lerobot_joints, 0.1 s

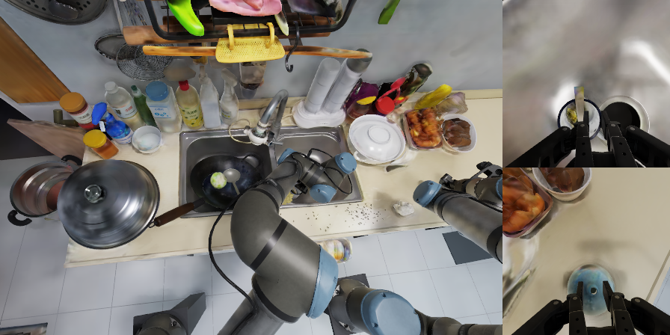R joints -129 -102 -129 -13 83 14, 318 -771 86, 26 -38 -89, -82 -58 1, 32. L joints -136 -151 -67 -59 105 -100, 473 -275 -124, 12 27 -95, 80 -59 -6, 21. Camera 183 69 863, 37 -13 -92, -15 -99 8
{"right_j1.pos": -128.5, "right_j2.pos": -102.3, "right_j3.pos": -129.4, "right_j4.pos": -12.9, "right_j5.pos": 83.3, "right_j6.pos": 14.4, "right_grip.pos": 37, "left_j1.pos": -135.8, "left_j2.pos": -150.5, "left_j3.pos": -67.5, "left_j4.pos": -59.1, "left_j5.pos": 104.7, "left_j6.pos": -100.3, "left_grip.pos": 24}

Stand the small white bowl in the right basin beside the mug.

{"right_j1.pos": -127.7, "right_j2.pos": -96.2, "right_j3.pos": -127.8, "right_j4.pos": -20.6, "right_j5.pos": 83.2, "right_j6.pos": 14.7, "right_grip.pos": 36, "left_j1.pos": -135.9, "left_j2.pos": -146.4, "left_j3.pos": -68.0, "left_j4.pos": -62.6, "left_j5.pos": 104.7, "left_j6.pos": -100.4, "left_grip.pos": 26}
